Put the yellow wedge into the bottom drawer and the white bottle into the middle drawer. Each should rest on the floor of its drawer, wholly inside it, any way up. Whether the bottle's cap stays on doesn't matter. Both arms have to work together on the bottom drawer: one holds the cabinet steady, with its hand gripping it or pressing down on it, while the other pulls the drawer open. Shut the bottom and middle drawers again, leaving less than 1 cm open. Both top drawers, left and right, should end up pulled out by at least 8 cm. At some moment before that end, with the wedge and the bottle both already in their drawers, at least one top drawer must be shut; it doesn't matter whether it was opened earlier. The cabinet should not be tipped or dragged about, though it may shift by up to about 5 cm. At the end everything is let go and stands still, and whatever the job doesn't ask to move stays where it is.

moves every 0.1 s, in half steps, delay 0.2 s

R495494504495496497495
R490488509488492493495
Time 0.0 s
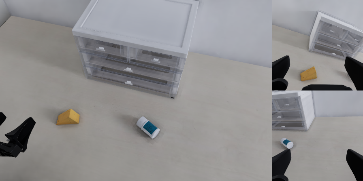C556 R553633277505531595599513491098 L426623315538518591589468468099

R481476520478484488492
R474464531472478481492
R469466543469474480492
R469470551468472478492
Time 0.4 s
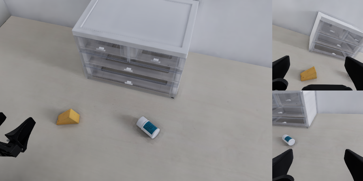C556 R549630281498543590600508498087 L426623315538518591589468468099

R467482558468470478492
R462488563469468480492
R458498569470468482492
R457506573470468484492
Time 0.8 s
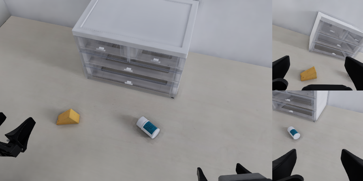C556 R544627289491557582599498513076 L426623315538518591589468468099

R470508553480478489493
R467514550482476489500
R462522555480474489500
R465520552483476491500
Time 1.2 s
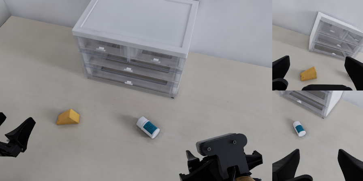C556 R539628299485569571596494527067 L426623315538518591589468468099

R463528553483476492500
R460536554481476493500
R459534552481476493500
R457542550481476493500
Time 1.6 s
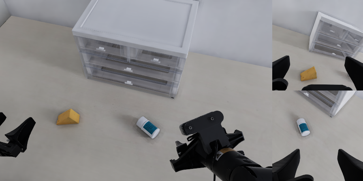C556 R533634308480577560591493540067 L426623315538518591589468468099

R456548549483474492500
R454554549481474493500
R455558547482474495500
R454562543484474496500
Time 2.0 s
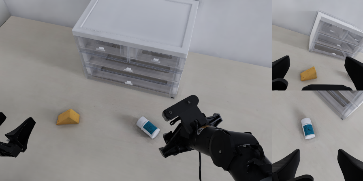C556 R526642317476584548585494553067 L426623315538518591589468468099

R456560536484476496500
R468544524489482497500
R472538519491484498500
R475534516492486500500
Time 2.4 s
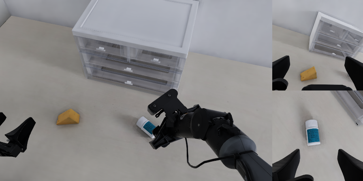C556 R520652323473589537577497563067 L426623315538518591589468468099

R477532513492488500500
R480528510494490500500
R481522508496490499500
R485518506496492499500
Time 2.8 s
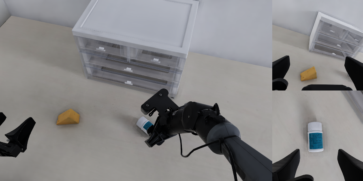C556 R517658326471590532573499568067 L426623315538518591589468468099

R485516506496492499500
R487514506496494501500
R487514506496494501500
R487514504496494501500
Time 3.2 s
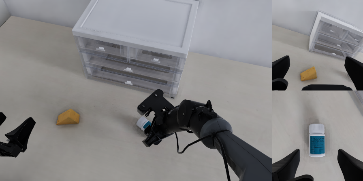C556 R515661327471591530571500571067 L426623315538518591589468468099

R490510503496494501500
R492504500
R494500500
R496500499
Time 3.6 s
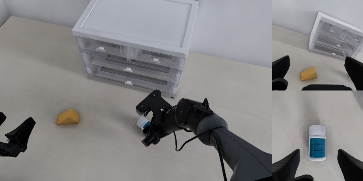C556 R514663328470591528570501572067 L426623315538518591589468468099

R496500499
R496500499
R496500499
hold
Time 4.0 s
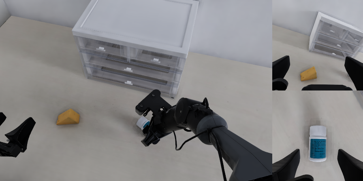C556 R514663328469591527569501572067 L426623315538518591589468468099

hold
hold
R495514506
R491526511
R488532514
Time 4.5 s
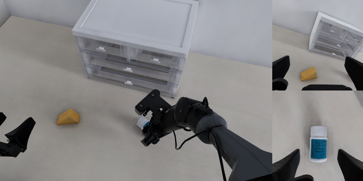C556 R513664328469591526569503573067 L426623315538518591589468468099

R491528517
R493520519
R494514516506502498500
R494512516
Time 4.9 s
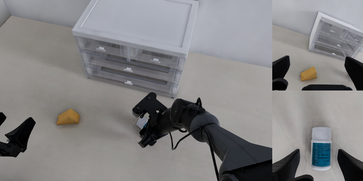C556 R511669328469592524568504573067 L426623315538518591589468468099

R496512516
R498514515
R498514515
R498508513504502501495
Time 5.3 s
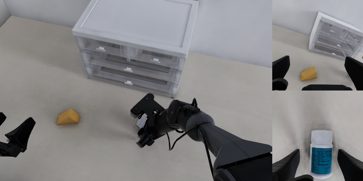C556 R510672329469592525568503573067 L426623315538518591589468468099

R500502513504502501495
R501498510504502501492
R503496510506502498492
R503496510504502499492
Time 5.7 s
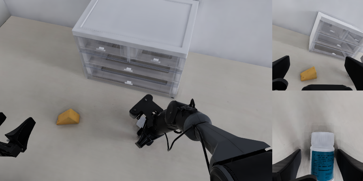C556 R509673329469592525568504573059 L426623315538518591589468468099

R505496509504502499492
R504498507504502499492
R504498505504500499492
R503500503502500499492
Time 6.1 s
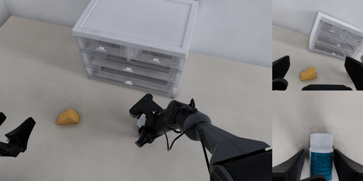C556 R509673331469591527568502573046 L426623315538518591589468468099

R502500499500500500492
R501500498500500500492
R501500498500500500492
R501500498500500500492
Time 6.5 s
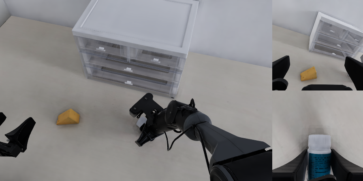C556 R509673331469591527569502573036 L426623315538518591589468468099

R501500498500500500492
R501500498500500500492
R501500498500500500492
R501500498500500500495
